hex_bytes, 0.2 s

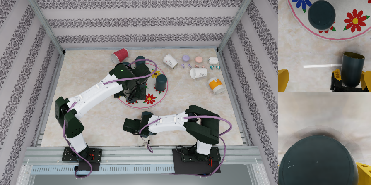R 24 922 315, 5 89 45, -99 -1 13, 75. L -52 743 409, -1 97 26, 100 3 -7, 92. Camera 955, -1 87 50, 100 1 0

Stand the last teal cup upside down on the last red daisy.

7CC7FF79D80A80080A567800800800800800800000
